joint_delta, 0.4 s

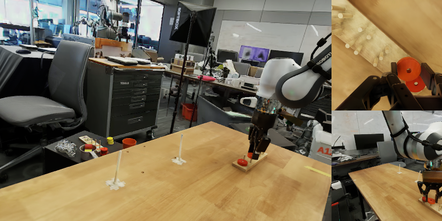R joints -38 36 21 -117 -25 149 -40, 565 -163 51, 0 0 -100, -65 76 0, 36. Camera 338 607 385, 64 -71 -29, -71 -69 14

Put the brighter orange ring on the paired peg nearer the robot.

R501505498505500497501464
